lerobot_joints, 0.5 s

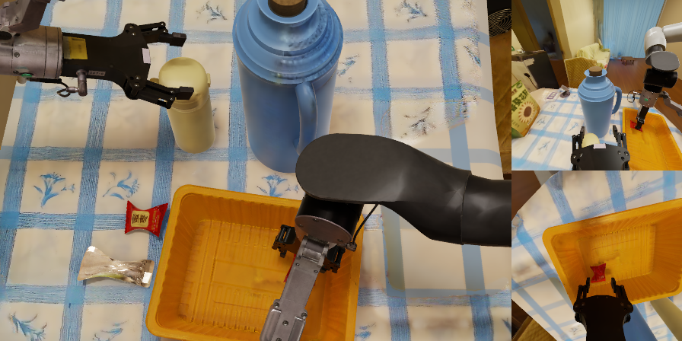R joints 80 27 -107 -98 -9 4 65, 340 -43 59, -1 8 -100, 35 93 7, 52. L joints -73 49 82 -69 -59 5 -58, 529 115 253, 16 -89 -44, -98 -17 0, 70. Camera 149 -10 849, 38 4 -93, 1 -100 -4
{"right_j1.pos": 79.9, "right_j2.pos": 26.9, "right_j3.pos": -107.5, "right_j4.pos": -98.3, "right_j5.pos": -8.6, "right_j6.pos": 4.3, "right_j7.pos": 64.6, "right_grip.pos": 74, "left_j1.pos": -73.1, "left_j2.pos": 48.7, "left_j3.pos": 82.3, "left_j4.pos": -69.2, "left_j5.pos": -59.1, "left_j6.pos": 5.1, "left_j7.pos": -58.4, "left_grip.pos": 99}

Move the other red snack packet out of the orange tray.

{"right_j1.pos": 79.4, "right_j2.pos": 24.7, "right_j3.pos": -111.7, "right_j4.pos": -95.5, "right_j5.pos": -8.4, "right_j6.pos": 4.4, "right_j7.pos": 60.4, "right_grip.pos": 73, "left_j1.pos": -73.1, "left_j2.pos": 48.7, "left_j3.pos": 82.3, "left_j4.pos": -69.2, "left_j5.pos": -59.1, "left_j6.pos": 5.1, "left_j7.pos": -58.4, "left_grip.pos": 100}
